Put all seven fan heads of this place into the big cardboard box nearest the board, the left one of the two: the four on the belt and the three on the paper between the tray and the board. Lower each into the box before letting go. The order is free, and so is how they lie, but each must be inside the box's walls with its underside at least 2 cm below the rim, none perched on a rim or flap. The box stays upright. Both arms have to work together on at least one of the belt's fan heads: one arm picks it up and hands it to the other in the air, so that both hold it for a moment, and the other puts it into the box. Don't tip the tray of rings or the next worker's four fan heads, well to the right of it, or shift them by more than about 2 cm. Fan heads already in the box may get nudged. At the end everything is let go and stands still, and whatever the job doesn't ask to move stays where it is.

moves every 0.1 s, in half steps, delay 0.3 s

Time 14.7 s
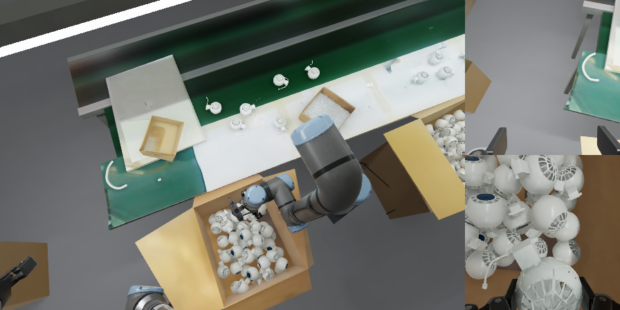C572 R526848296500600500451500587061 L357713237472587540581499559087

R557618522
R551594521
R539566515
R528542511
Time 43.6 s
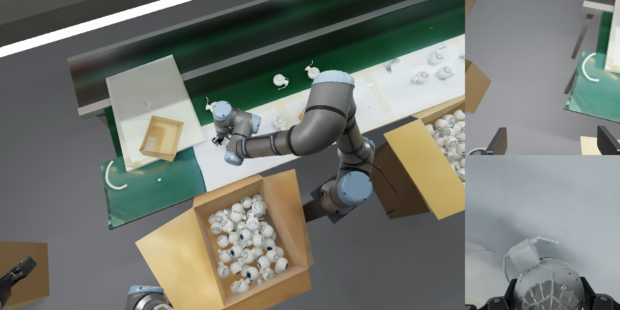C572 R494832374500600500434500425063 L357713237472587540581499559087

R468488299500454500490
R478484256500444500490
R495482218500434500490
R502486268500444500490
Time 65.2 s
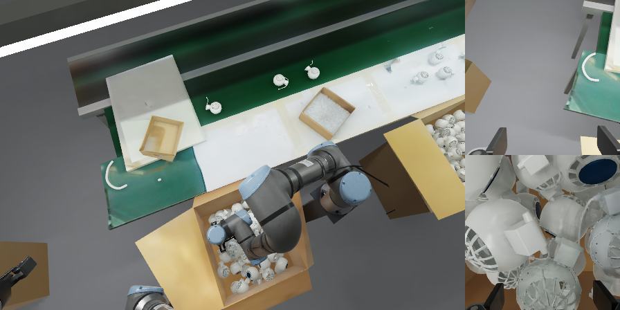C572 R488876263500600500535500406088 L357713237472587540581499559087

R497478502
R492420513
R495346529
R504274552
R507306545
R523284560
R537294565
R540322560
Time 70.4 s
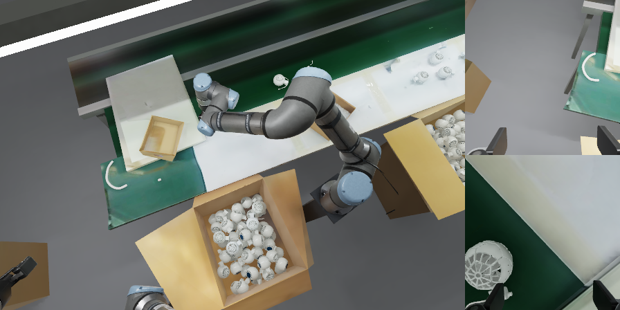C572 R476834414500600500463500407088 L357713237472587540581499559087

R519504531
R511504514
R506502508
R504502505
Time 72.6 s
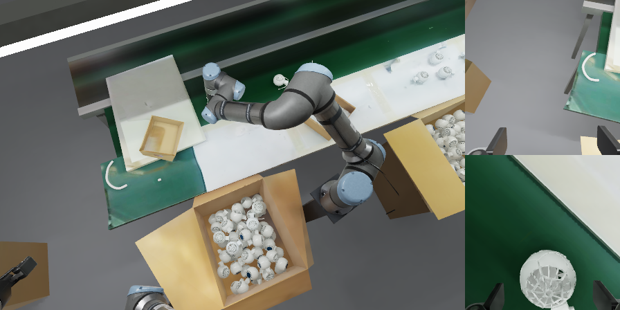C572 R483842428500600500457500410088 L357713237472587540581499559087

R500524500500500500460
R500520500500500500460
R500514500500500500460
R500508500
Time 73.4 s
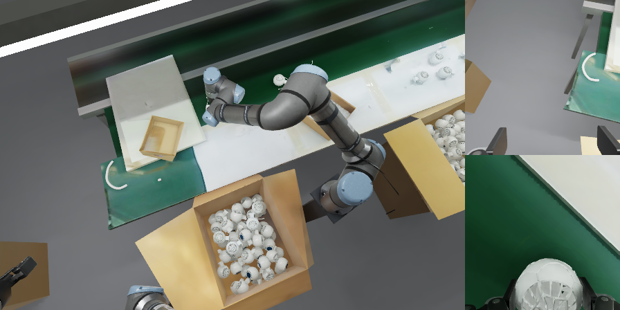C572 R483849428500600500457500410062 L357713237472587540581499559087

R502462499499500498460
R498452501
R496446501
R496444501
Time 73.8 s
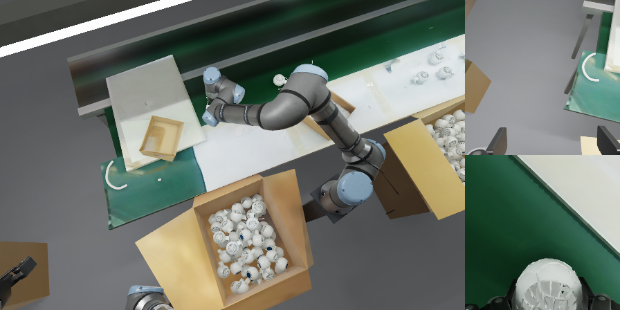C572 R484848428500600500457500410060 L357713237472587540581499559087

R496444501
R497444502
R497452502
R498460501
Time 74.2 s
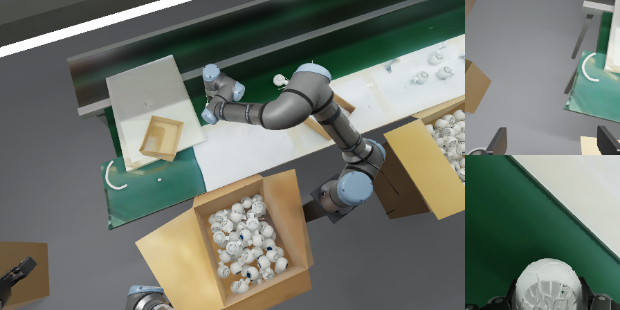C572 R484843428501600500457500410060 L357713237472587540581499559087

R498470501
R498480501
R498486501
R498490501
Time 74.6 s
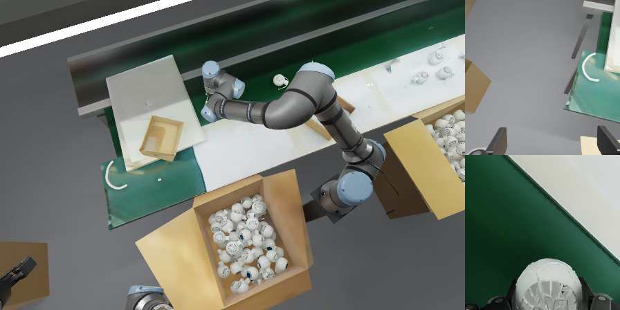C572 R484838428501600500457500410060 L357713237472587540581499559087

R498492501
R498494501
hold
hold
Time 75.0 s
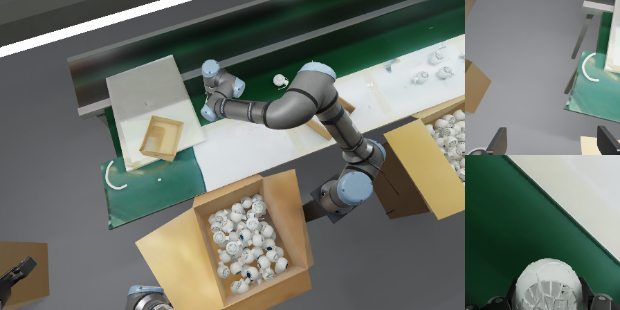C572 R484836428501600500457500410060 L357713237472587540581499559087

hold
hold
hold
R493502488500498500490
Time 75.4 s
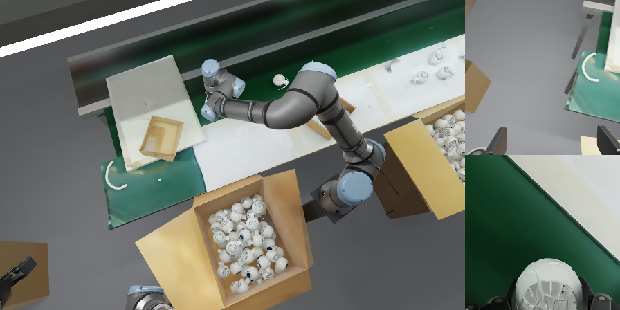C572 R483835428500600500457500410060 L357713237472587540581499559087

R476498458500492500490
R450494407500484500490
R422488341500474500490
R400482275500464500490
R419484306500470500490
R414482260500462500490
R419478210500454500490
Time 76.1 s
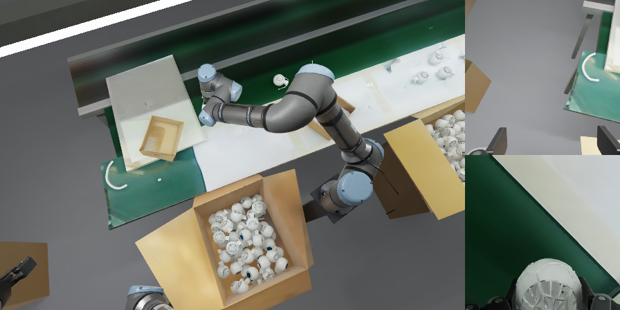C572 R478834418500600500462500407060 L357713237472587540581499559087

R438482259500462500490
R445478205500454500490
R467484277500464500490
R479482220500456500490
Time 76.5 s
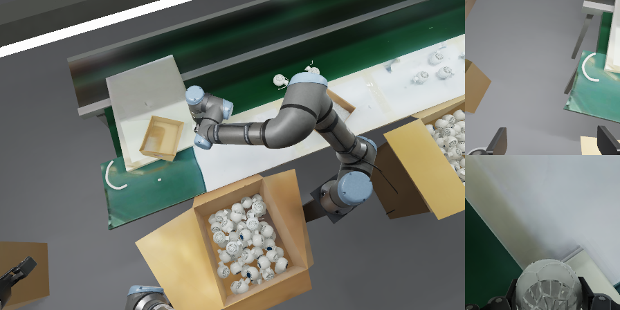C572 R467832390500600500477500403060 L357713237472587540581499559087

R490486284500466500490
R507484224500454500490
R512488288500464500490
R536484229500454500490
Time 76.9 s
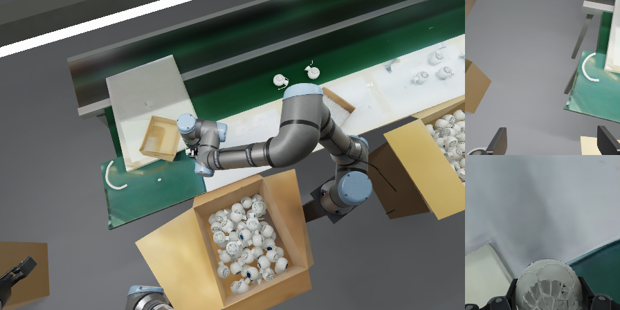C572 R462830359500600500494500400060 L357713237472587540581499559087

R533488292500464500490
R562486240500454500490
R553490302500464500490
R584488259500454500490
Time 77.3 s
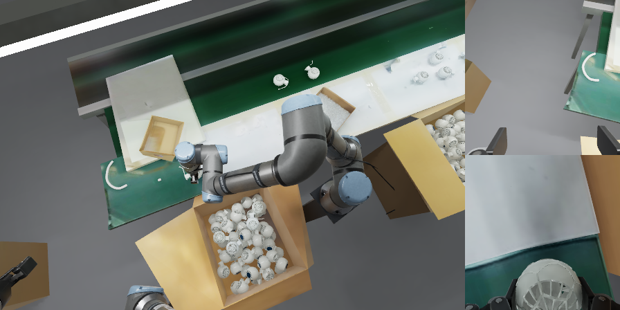C572 R463828330500600500511500401060 L357713237472587540581499559087

R617486234500446500490
R602490283500456500490
R629490272500450500490
R646492279500448500490
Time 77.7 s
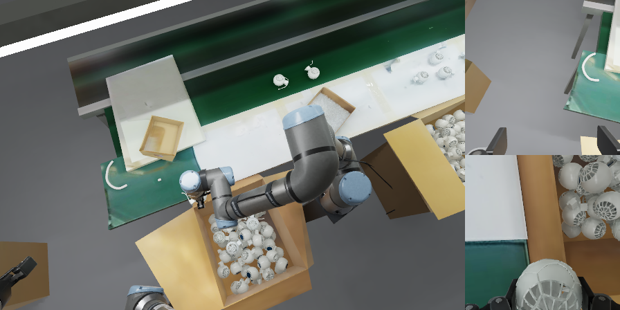C572 R470826302500600500529500404060 L357713237472587540581499559087

R622494330500460500490
R634494336500458500490
R637494354500458500490
R639496365500460500490
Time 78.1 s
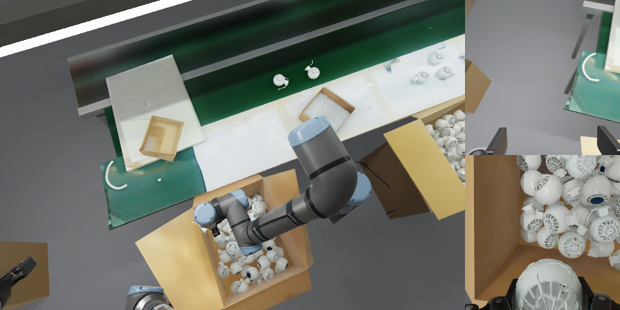C572 R484825274500600500548500412060 L357713237472587540581499559087

R627498386500464500490
R600498417500472500490
R567500447500482500490
R540500470500490500490
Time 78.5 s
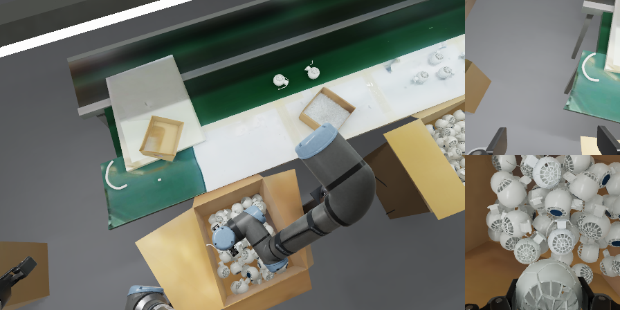C572 R500824255500600500562500422060 L357713237472587540581499559087

R521500484
R511502492
R506502495
R504502499
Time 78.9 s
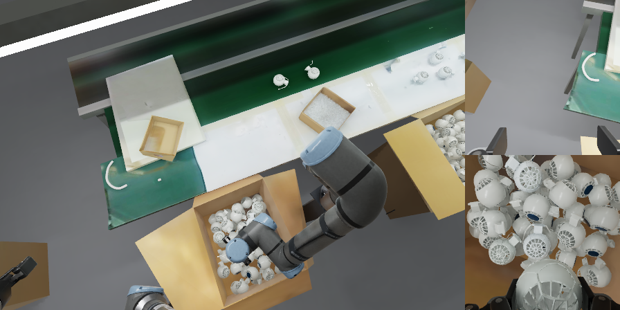C572 R509824247500600500569500428060 L357713237472587540581499559087

hold
hold
hold
hold
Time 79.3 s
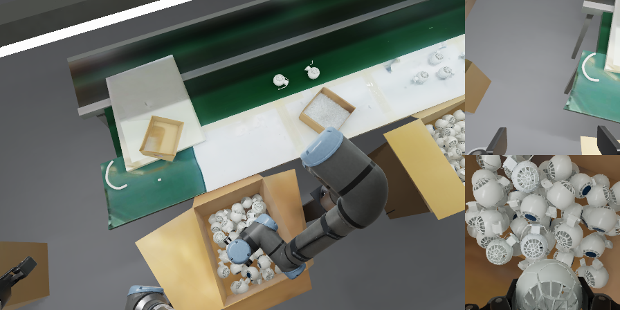C572 R510824246500600500570500428060 L357713237472587540581499559087

hold
R495512494
R482544479
R467596457
R453654438
R450708427
R456748428
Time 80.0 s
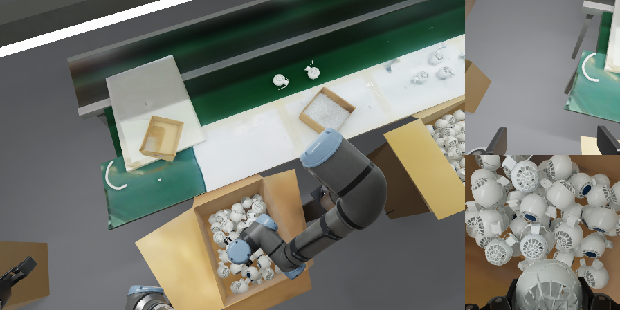C572 R510826246500600500570500428060 L357713237472587540581499559087

R469702446
R480706457
R490688470
R497660480
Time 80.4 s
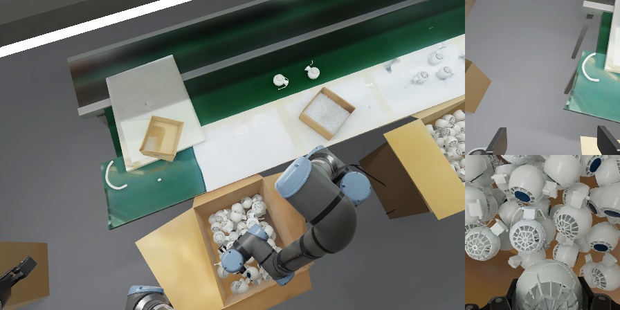C572 R504847238500600500570500428060 L357713237472587540581499559087

R500616487
R501572494
R500540497
R502520499
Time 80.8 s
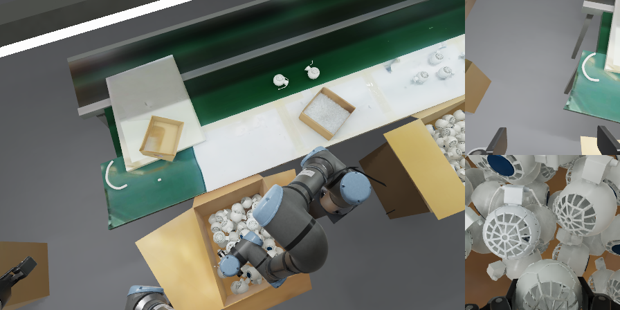C572 R502870233500600500570500428060 L357713237472587540581499559087

R500510500
R500506500
hold
hold
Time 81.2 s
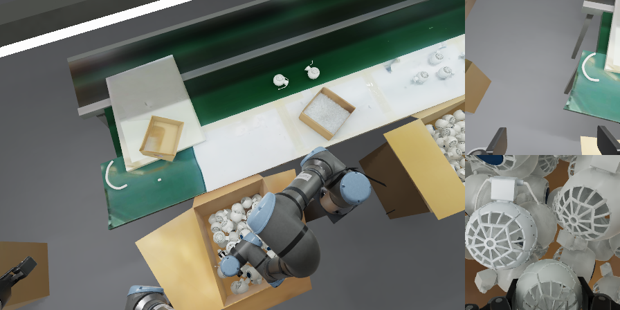C572 R502876233500600500570500428060 L357713237472587540581499559087

hold
hold
hold
R500498500500500500528
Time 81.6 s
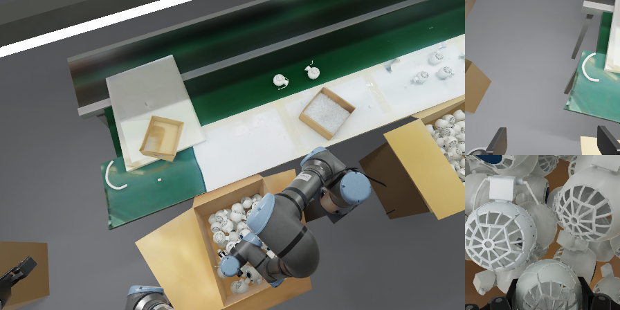C572 R502877233500600500570500428060 L357713237472587540581499559087

R500498500500500500528
R500498500500500500528
R500498500500500500528
R500498500500500500527
R500498500500500500512
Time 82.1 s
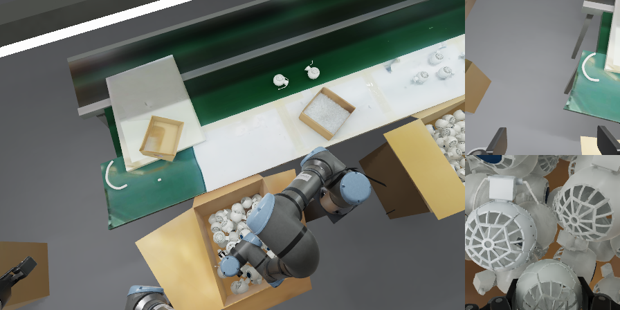C572 R502877233500600500570500428060 L357713237472587540581499559087

hold
hold
hold
hold
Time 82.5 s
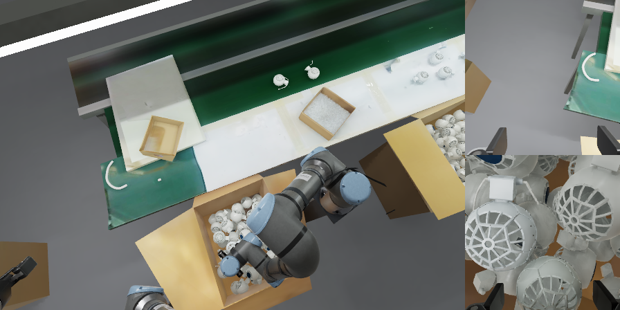C572 R502876233500600500570500428088 L357713237472587540581499559087

R498486501
R496448505
R496394515
R499340528
R505296544
R516274558
R526274568
R533298570
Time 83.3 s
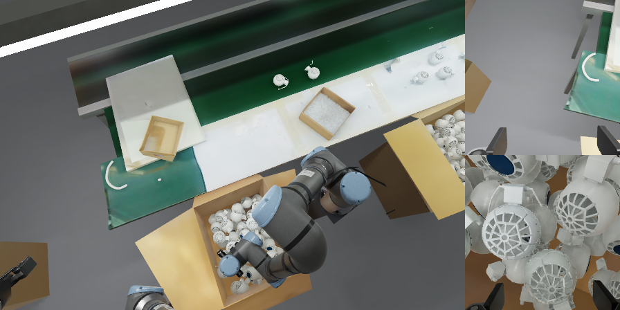C572 R502865234500600500570500428088 L357713237472587540581499559087

R533344560
R525398544
R516442528
R508470514
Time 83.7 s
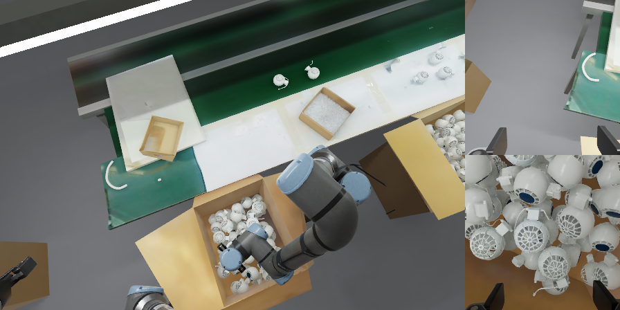C572 R504839241500600500570500428088 L357713237472587540581499559087

R503486508
R501496504
hold
R499504498
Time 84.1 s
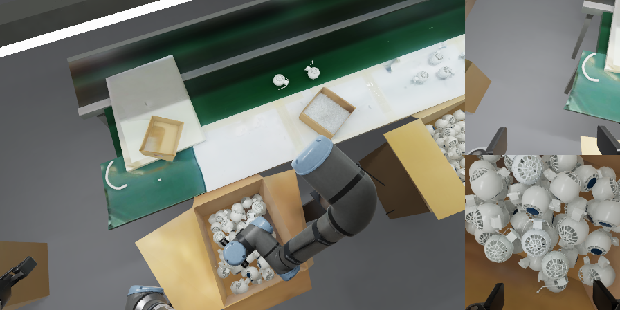C572 R507829245500600500570500428088 L357713237472587540581499559087

R498506497
R498506497
R498506497
R498504497
hold
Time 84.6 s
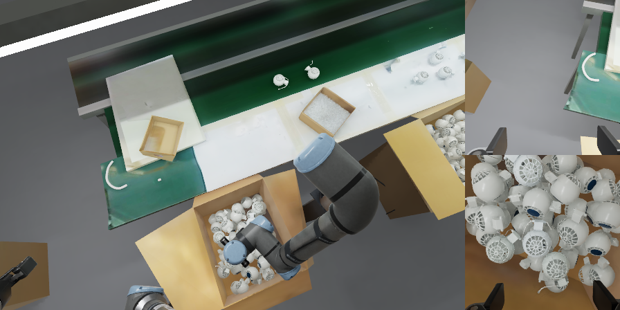C572 R507828246500600500570500428088 L357713237472587540581499559087

hold
hold
hold
hold
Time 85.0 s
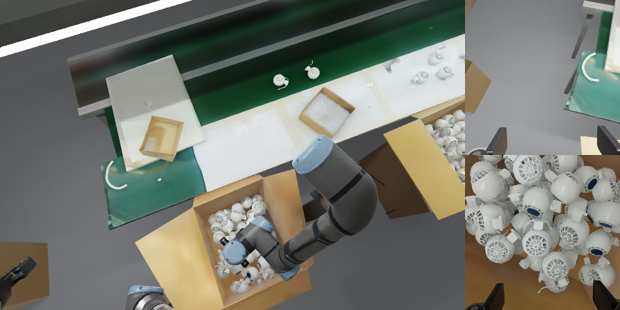C572 R507829246500600500570500428088 L357713237472587540581499559087

R498498504
R488498517500504500500
R471498537500510500500
R449498566500518500500
R431498597500526500500
R413500631500536500500
R401498665500544500500
R394498701500552500500
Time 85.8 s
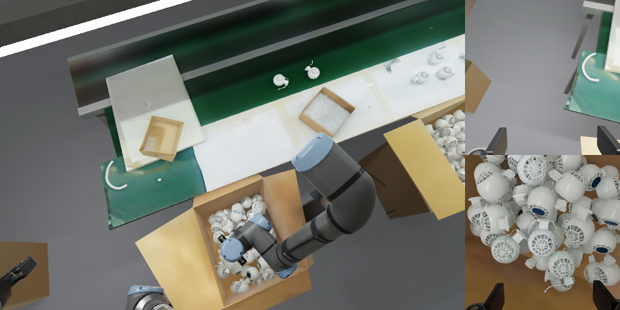C572 R504829249500600500567500426088 L357713237472587540581499559087

R391498738500558500500
R419500694500546500500
R422500722500550500500
R432500755500556500500
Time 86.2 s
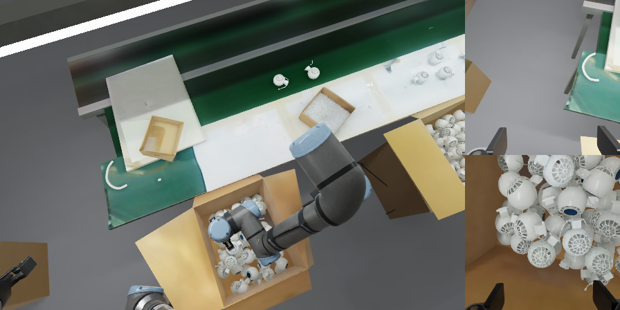C572 R492828267500600500553500415088 L357713237472587540581499559087

R450500709500544500500
R458500753502552499500
R474500790502560499500
R484500740502548499500
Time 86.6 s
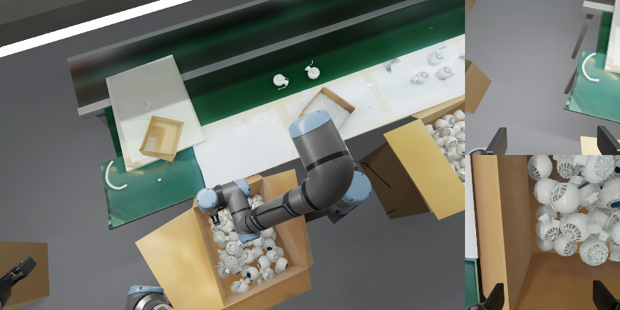C572 R481828294499600500534500406088 L357713237472587540581499559087

R502500784500556500500
R510500713500542500500
R531500763500552500500
R531500700499540498500
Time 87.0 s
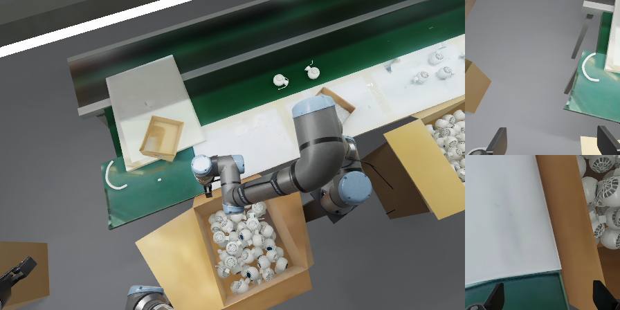C572 R477828324500600500512500401088 L357713237472587540581499559087

R557500758499550498500
R550500698499540498500
R584500757500550500500
R571500697500540500500
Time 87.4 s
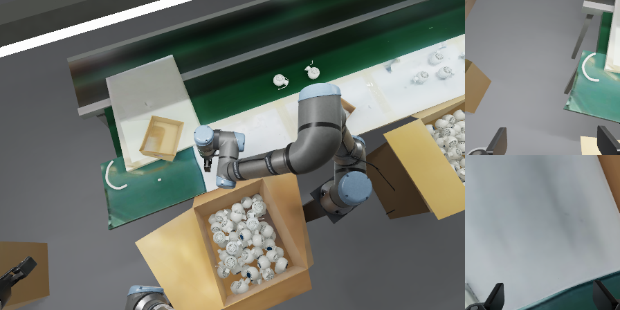C572 R479828353499600500492500400088 L357713237472587540581499559087

R610500752500550500500
R590502692500540500500
R635502742500550500500
R610502685499538498500
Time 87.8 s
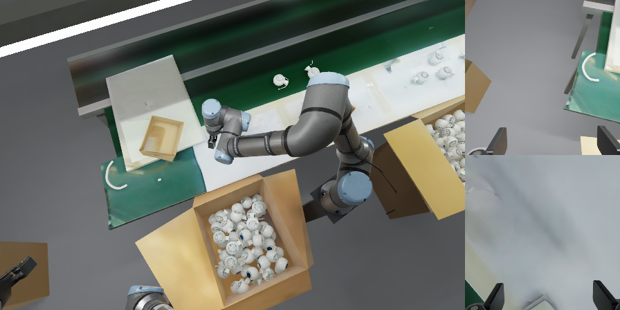C572 R486828380500600500474500404088 L357713237472587540581499559087

R658500729499550498500
R627500675499538498500
R678500712500550500500
R642502661500538500500
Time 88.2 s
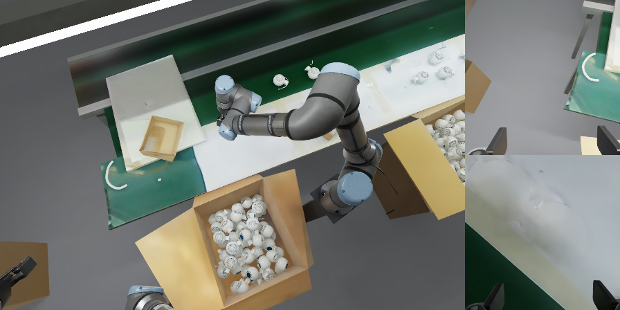C572 R499828406500600500456500410088 L357713237472587540581499559087

R693502693500548500500
R654502644500536500500
R706502670500546500500
R661502627499534498500
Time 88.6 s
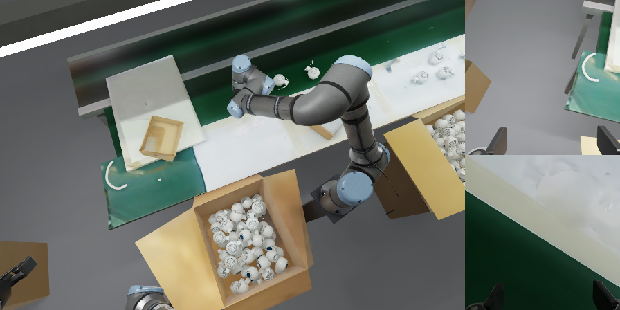C572 R517827430500600500440500420088 L357713237472587540581499559087

R711502646499544498500
R753502655499550498500
R713502622500542500500
R744502624500546500500
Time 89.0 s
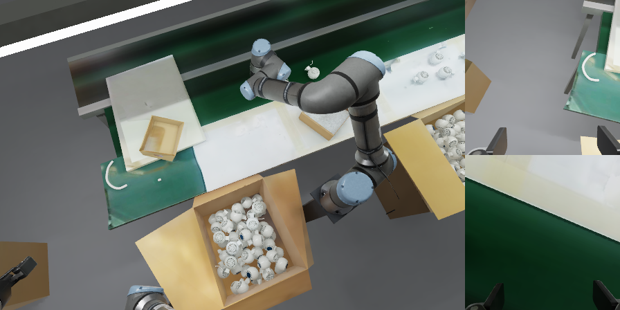C572 R538827449500600500427500431088 L357713237472587540581499559087

R682502585500532500500
R710502585500536500500
R729502580500538500500
R748502576500542500500
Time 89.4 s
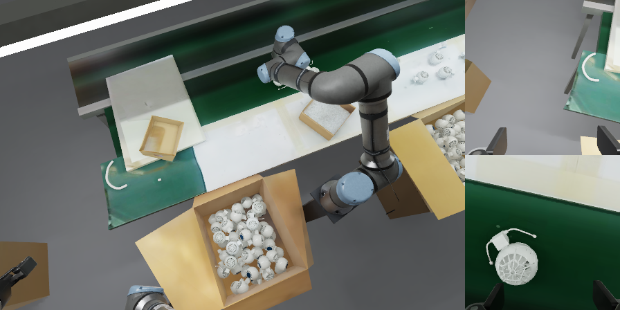C572 R565827465500600500416500446088 L357713237472587540581499559087

R698502556500534500500
R689502545499532498500
R668502533499528498500
R649502525497524500500
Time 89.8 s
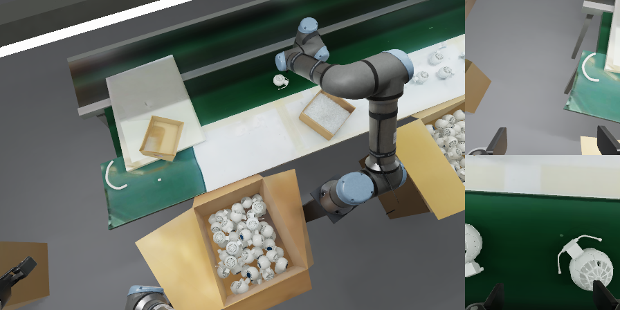C572 R591827476500600501409500460088 L357713237472587540581499559087

R619502518500518500500
R581502511500512500500
R549502505500508500500
R527502502
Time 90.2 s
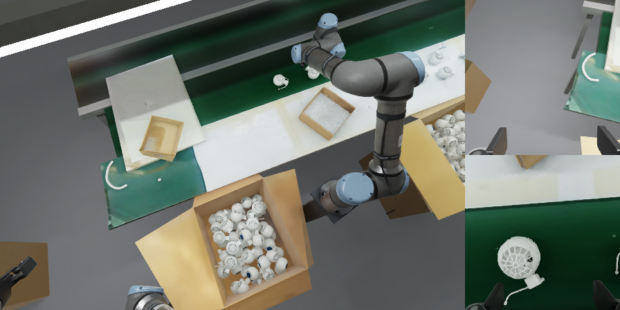C572 R611827480500600500404500471088 L357713237472587540581499559087

R513500500
R507502500
R504502499
R504502499
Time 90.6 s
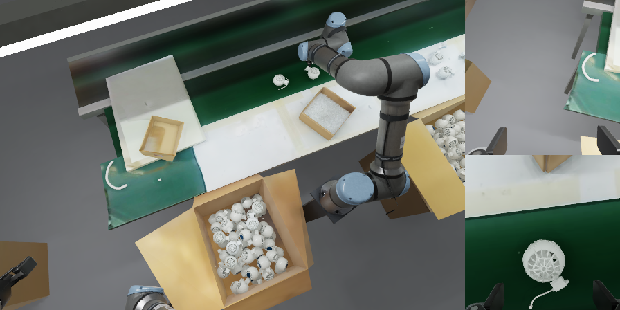C572 R618827481500600501403500475088 L357713237472587540581499559087

hold
hold
hold
hold
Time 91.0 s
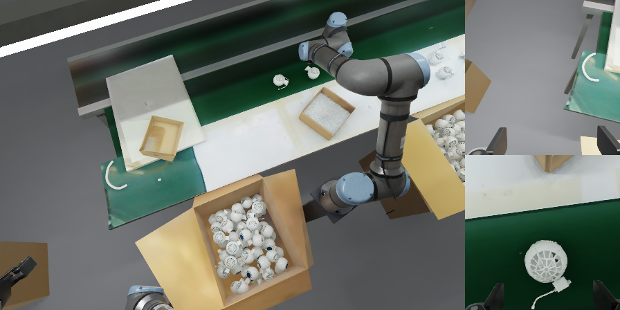C572 R619828481500600500403500475088 L357713237472587540581499559087

hold
R497510500
R497522500
R498534501
R498542501
R499546498
R499548498
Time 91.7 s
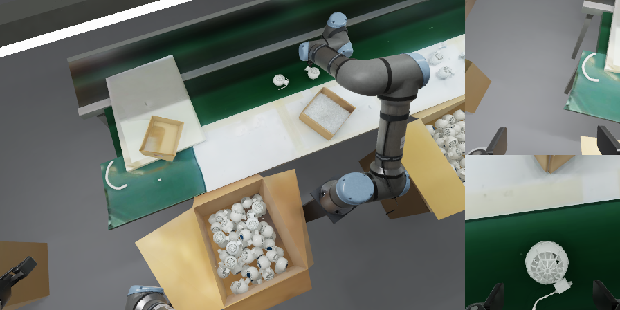C572 R619829481500600500403500476088 L357713237472587540581499559087

R499548498
R499550498
R499550498
R499550498
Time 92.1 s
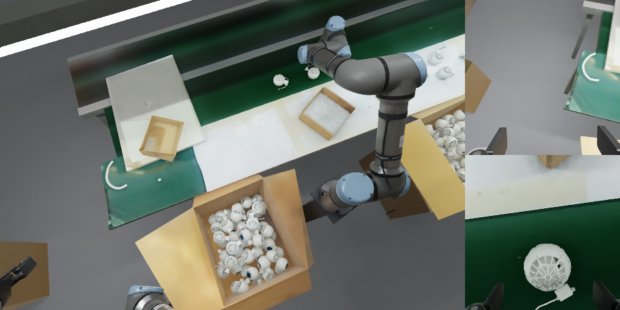C572 R619834482500600500403500476088 L357713237472587540581499559087

R499550498
R499550498
R499550498
R499550498
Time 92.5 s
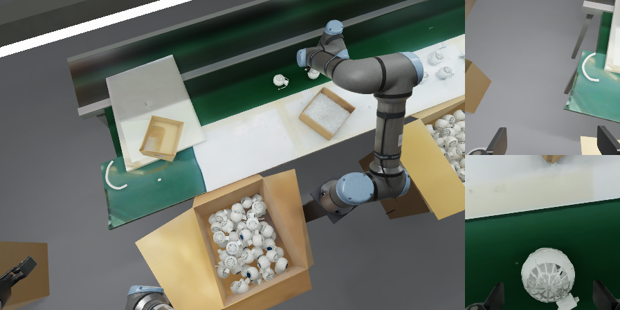C572 R619840481500600500403500476088 L357713237472587540581499559087

R499542498500498500460
R499532498500498500460
R499522498500498500460
R498514501
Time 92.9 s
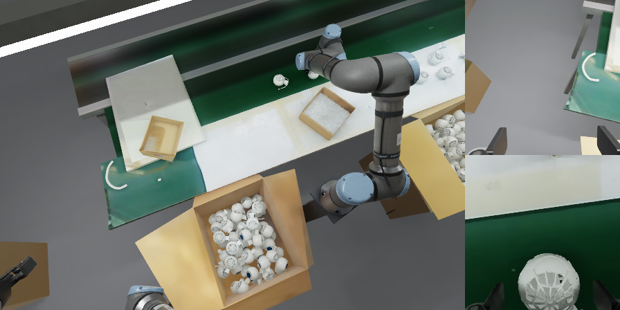C572 R619846481500600500403500476088 L357713237472587540581499559087

R498508501500500500460
R498504501500500500460
R499486498500500500460
R499474498500500500460
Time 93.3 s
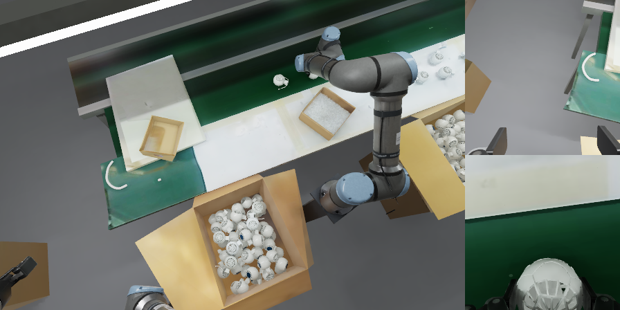C572 R619849481500600500403500475063 L357713237472587540581499559087

R499464498500500500460
R499452498
R499448498
R499448498
